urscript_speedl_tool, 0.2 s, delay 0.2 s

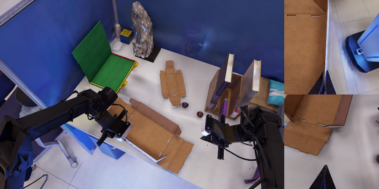R 234 682 212, -61 78 12, 30 9 95, 0. L -72 718 225, 56 73 -38, -57 1 -82, 2. Camera 747, 0 86 51, 100 0 0

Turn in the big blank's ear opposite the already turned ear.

speedl(in_tool([0.001, -0.002, 0.001, 0.00, 0.00, 0.00]), a=5) # right
rq_move(255) # right
speedl(in_tool([0.000, 0.000, 0.000, 0.00, 0.00, 0.00]), a=5) # left
rq_move(255) # left
